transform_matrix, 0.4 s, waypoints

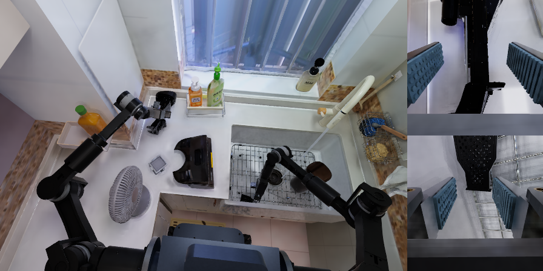R 338 -237 -168, -36 2 -93, 90 -24 -35, 39. L 679 329 120, 56 4 -83, -7 -99 -10, 65. Camera 73 53 1082, 45 3 -89, 9 -100 1
right matrix: 0.232 0.904 -0.358 0.338 0.970 -0.241 0.021 -0.237 -0.067 -0.352 -0.934 -0.168; gripper: 0.039
left matrix: 0.828 -0.072 0.557 0.679 -0.115 -0.992 0.042 0.329 0.549 -0.099 -0.830 0.120; gripper: 0.065

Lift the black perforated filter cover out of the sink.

right matrix: 0.233 0.904 -0.358 0.339 0.970 -0.242 0.021 -0.235 -0.068 -0.352 -0.934 -0.166; gripper: 0.040
left matrix: 0.831 -0.071 0.552 0.676 -0.112 -0.993 0.041 0.329 0.545 -0.096 -0.833 0.124; gripper: 0.066
